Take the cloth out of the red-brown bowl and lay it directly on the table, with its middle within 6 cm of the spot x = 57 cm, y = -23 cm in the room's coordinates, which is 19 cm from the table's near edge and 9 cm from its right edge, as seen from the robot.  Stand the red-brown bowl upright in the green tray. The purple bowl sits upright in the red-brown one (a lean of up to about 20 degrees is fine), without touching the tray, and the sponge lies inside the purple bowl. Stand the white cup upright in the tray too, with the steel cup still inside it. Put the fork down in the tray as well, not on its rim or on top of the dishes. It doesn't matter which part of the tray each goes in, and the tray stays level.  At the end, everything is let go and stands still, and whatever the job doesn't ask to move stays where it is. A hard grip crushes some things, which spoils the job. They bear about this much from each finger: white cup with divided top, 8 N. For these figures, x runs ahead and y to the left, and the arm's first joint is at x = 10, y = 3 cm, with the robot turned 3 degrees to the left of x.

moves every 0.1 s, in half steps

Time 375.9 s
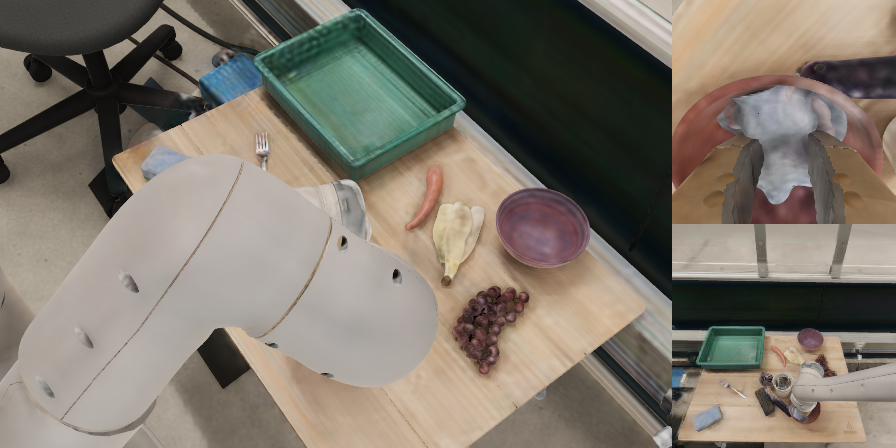C554 R495750385500600502487502401047e492608323

R514502491
R519502487
R519502487
R519502487
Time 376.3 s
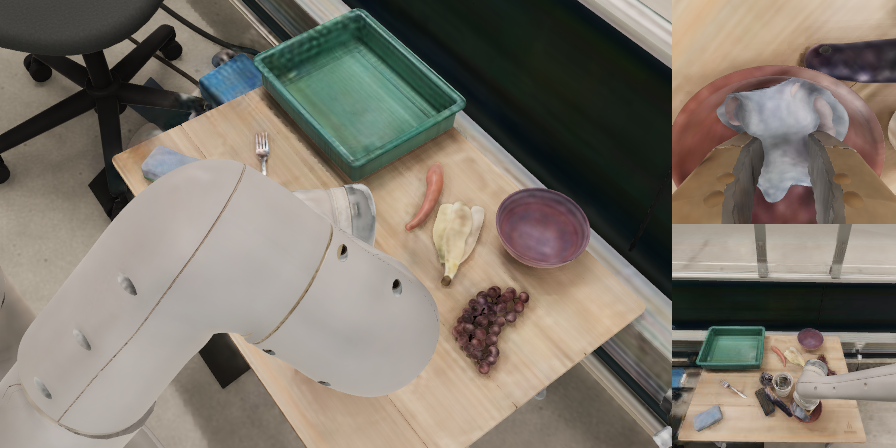C554 R499750384500600502487502401047e492608322

R515502489
R513502489
R506502492
R502502494
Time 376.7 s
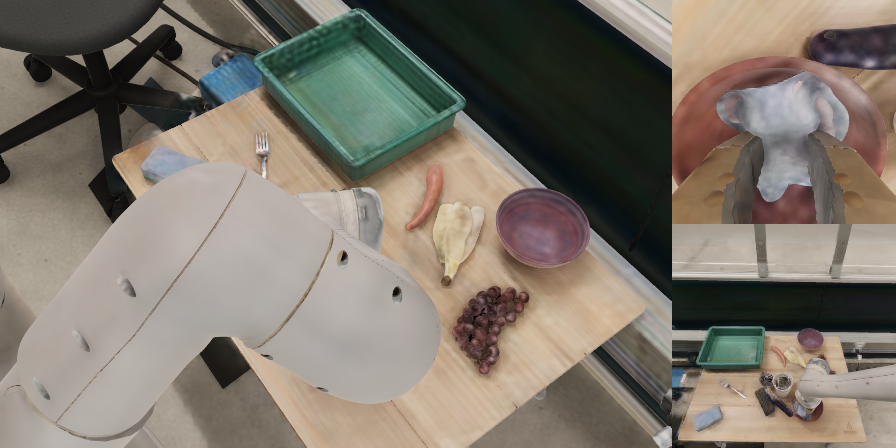C554 R501750383500600502487502401047e492608321

R501502496
R501502496
R501502496
R501502496
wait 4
R503498500
R508498499
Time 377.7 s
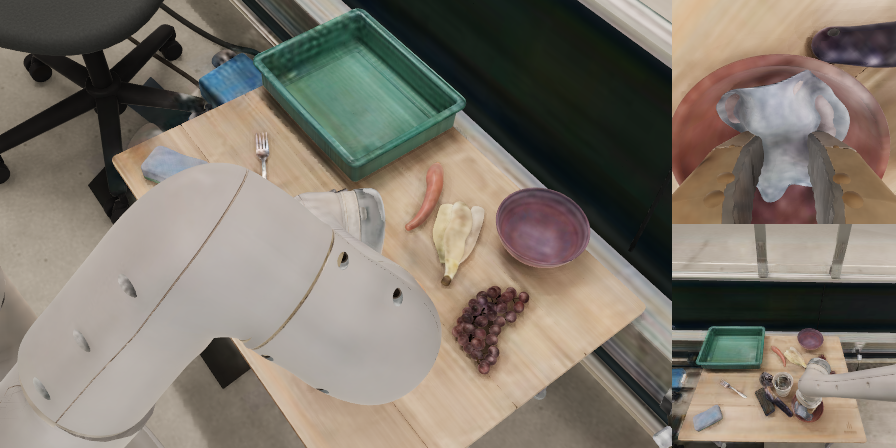C554 R501750382500600502487502401047e492608321

R513494499
R516490499
R512478501
R508466503
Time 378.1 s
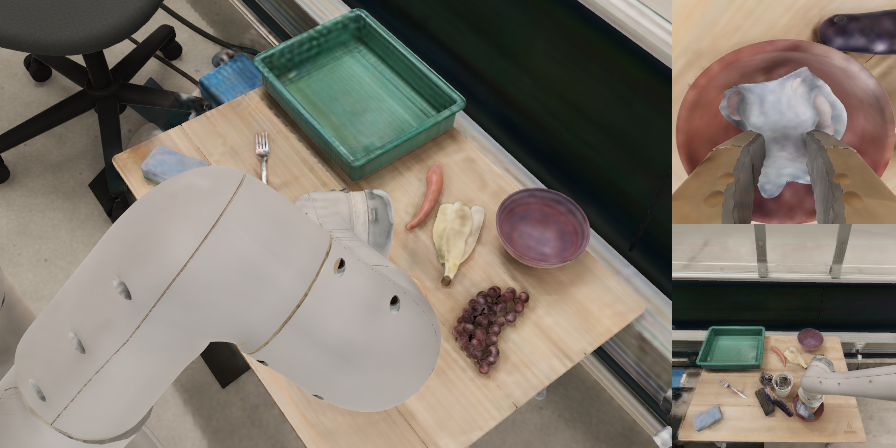C554 R503748380499600501486500401047e492608320

R505472506
R503486510502500497508
R500494510
R499494509
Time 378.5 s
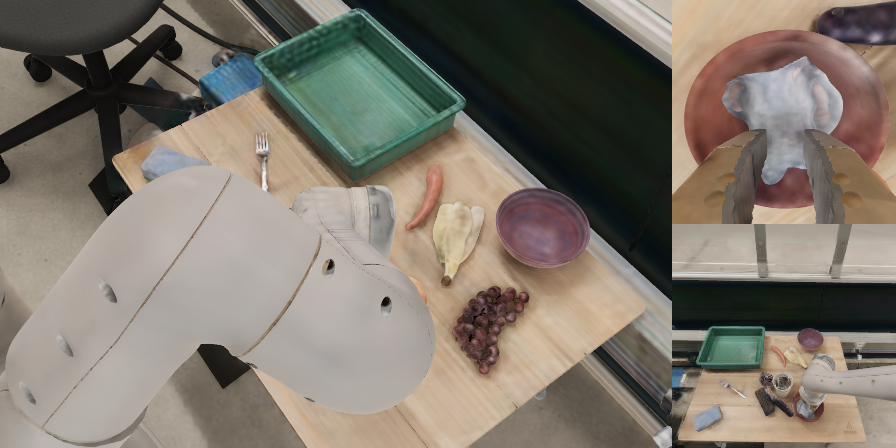C554 R504746380500600501486501401046e490606319

R499494509503498500508
R499494509
R500494510
R500494510501500498508
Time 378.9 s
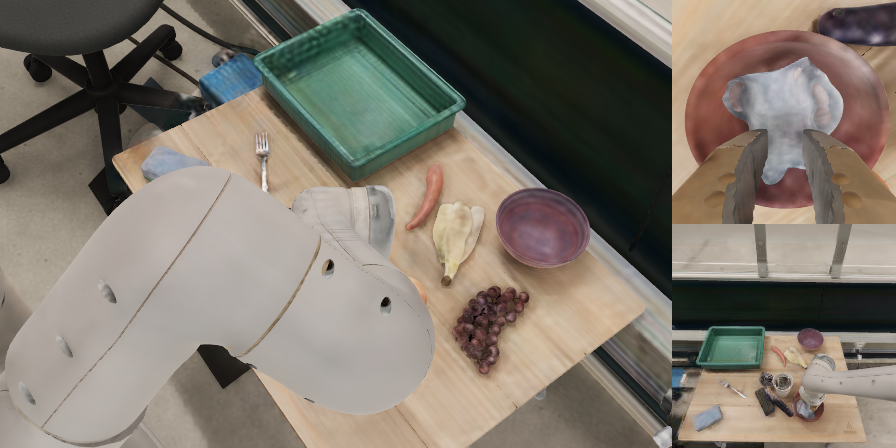C554 R504746380500600501486501401044e490606319

R499494509
R499494509
R499494509503498500508
R499494509
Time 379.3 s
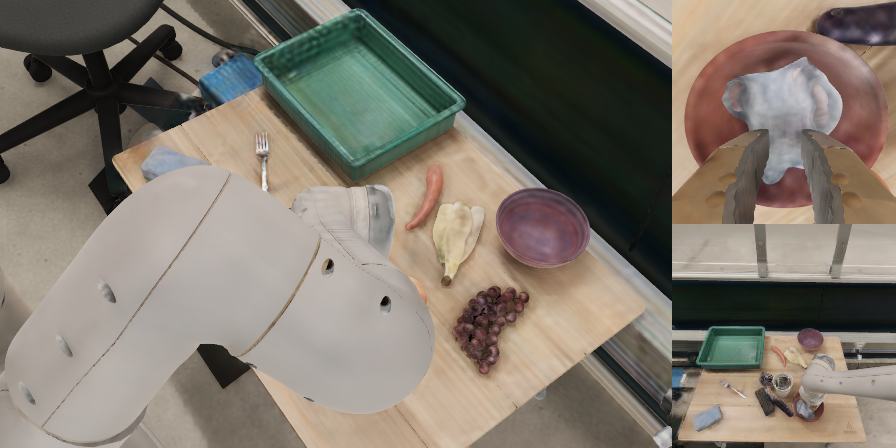C554 R504746380500600501486501401042e490606319

R500496510
R500496510
R497496510501486498537
R495496511501472498537
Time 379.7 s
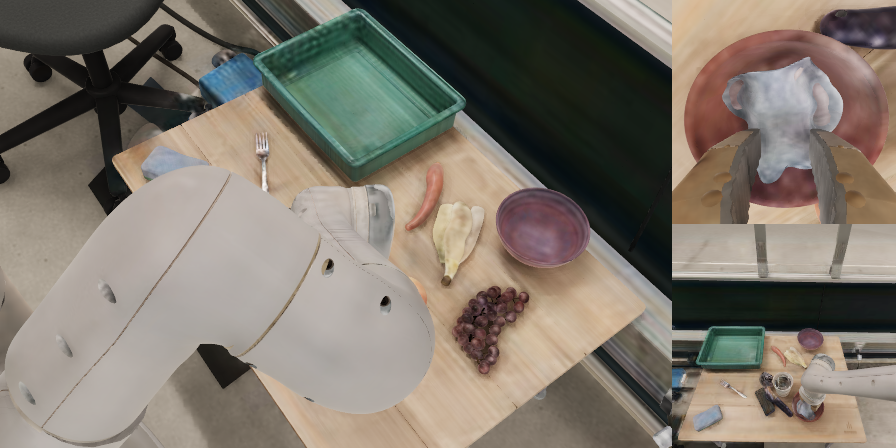C554 R504746381500600501493501400064e490606319

R492500514502470501523
R492506514502472501505
R495516511501484498500
R496524509
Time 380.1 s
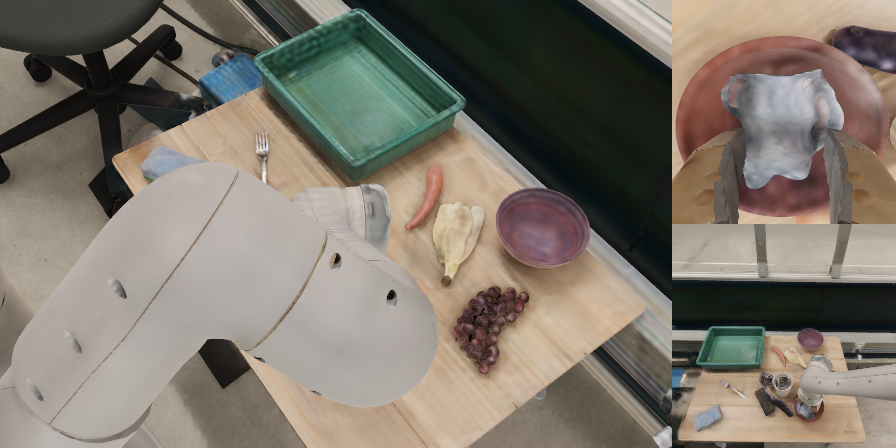C554 R503749382500600501508501400077e491607320

R495524506502500501495
R498522506502500501495
R499518504501500498491
R499516504500500500493
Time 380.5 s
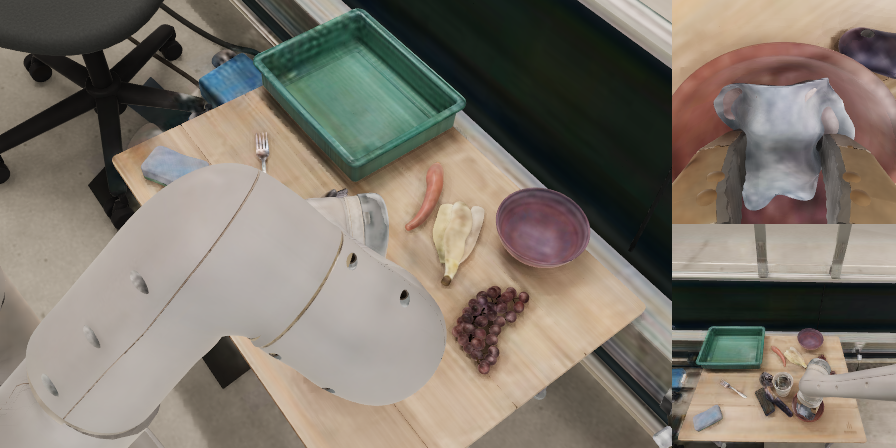C554 R503753381500600501507501400069e494610322

R498508506502498501470
R498502506503498500472
R500498507503500500479
R500498507503500500482
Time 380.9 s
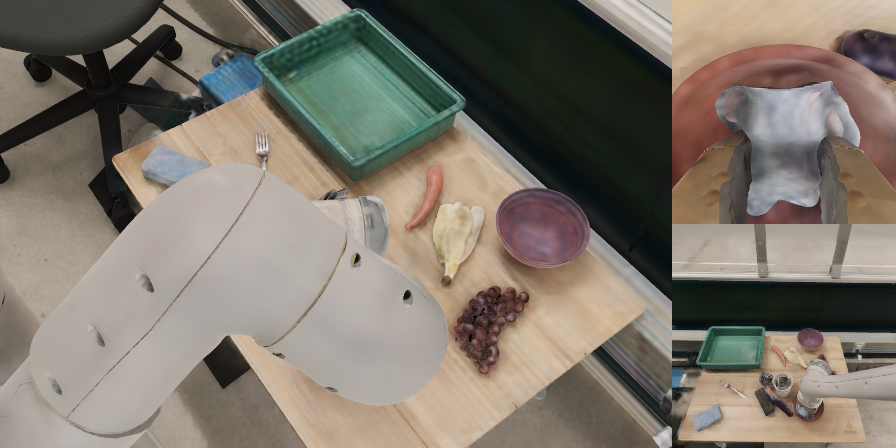C554 R503754381500600501508501400059e494610322

R498498506502500501482
R498498506500498500482
R498500506
R498500506
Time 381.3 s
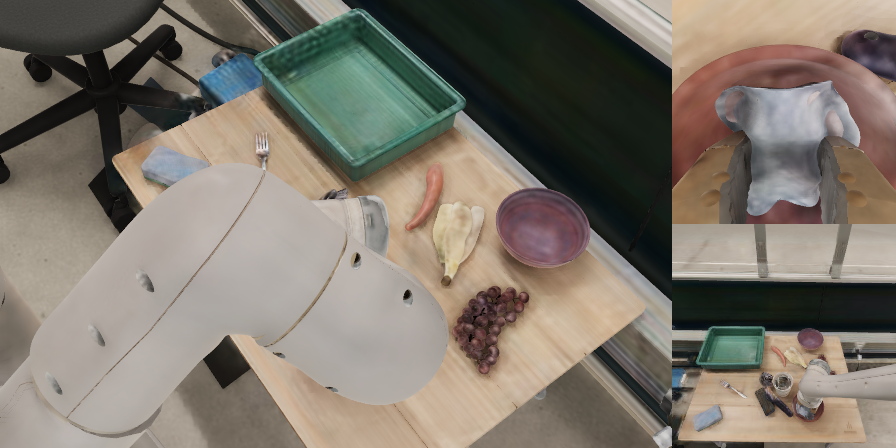C554 R503754381500600501508501400059e494610322

R500500507
R500498507
R498498506
R498500506
R500500507
R500498507
R498498506
R498490506
R498482506
R500466507
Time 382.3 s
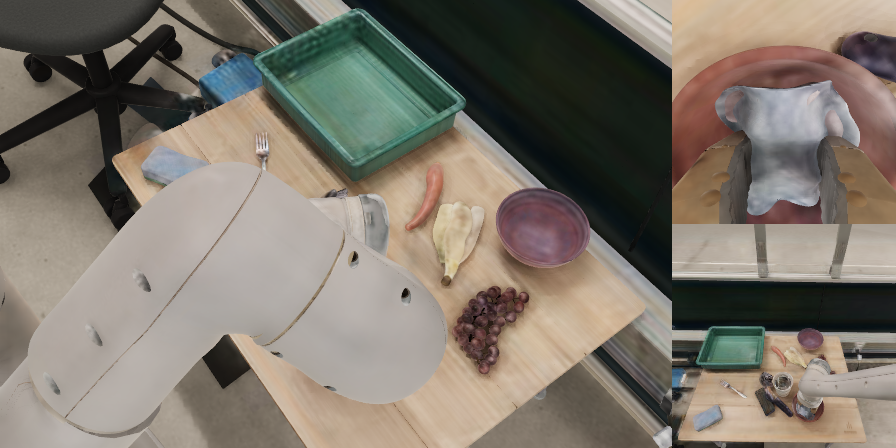C554 R502752381499600500508500400059e494609322

R501454508
R503466510
R503484510
R500494507
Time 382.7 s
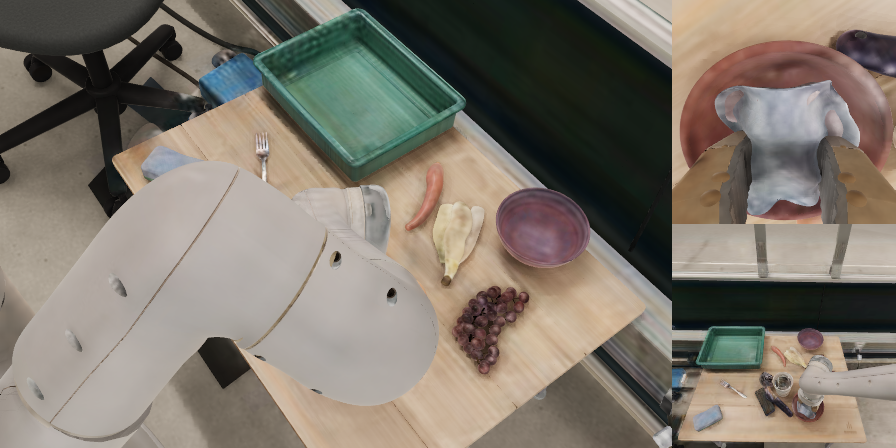C554 R503748381499600500508500400059e491606320

R499494509
R499494509
R500494510
R500494510
R499494509
R500494507
R500494510
R500494510
R499494509
R500494507
R500470507
R500448510
R524426498
R543416484504498498490
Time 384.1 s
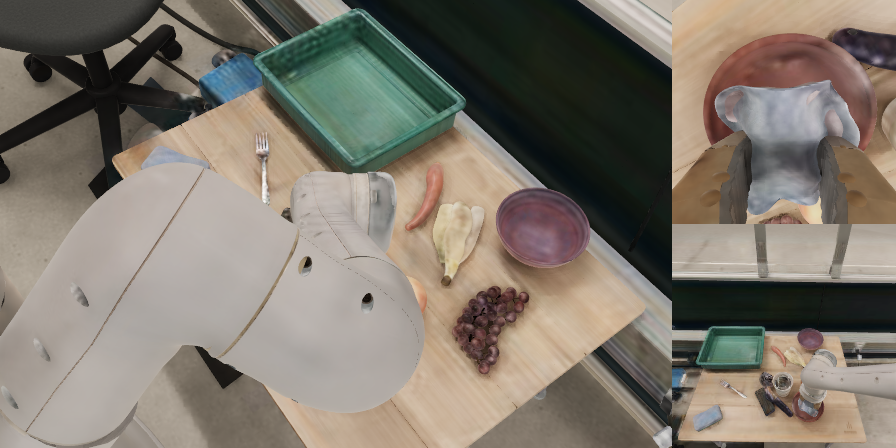C554 R505738379498600500510500400059e486603316

R580436461504498498490
R604464444502496497490
R611494435501496498490
R606512438501496498490
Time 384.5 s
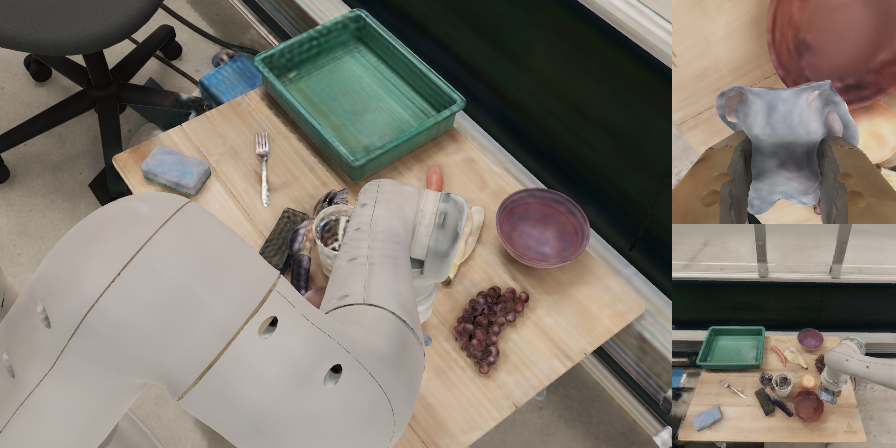C554 R525732368500600501514501401059e484602308

R589540448501496498490
R572560458
R542572479502498501490
R523572492
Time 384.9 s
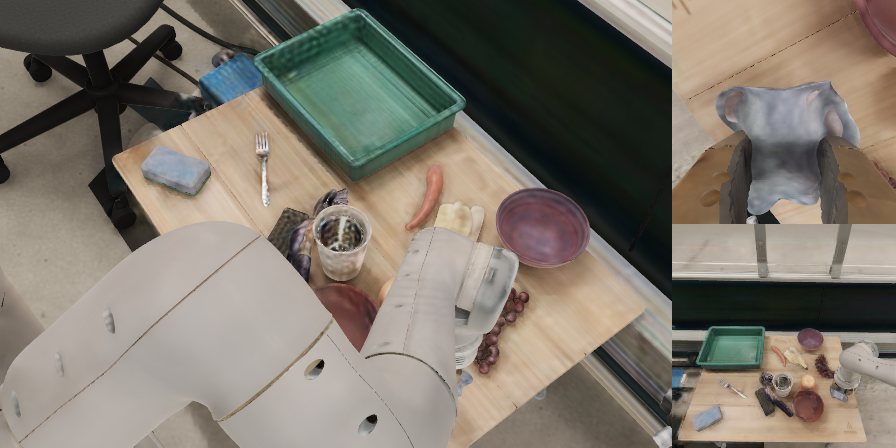C554 R537745359500600501516501401059e491611307

R509560501
R504548505
R501532508
R501522508
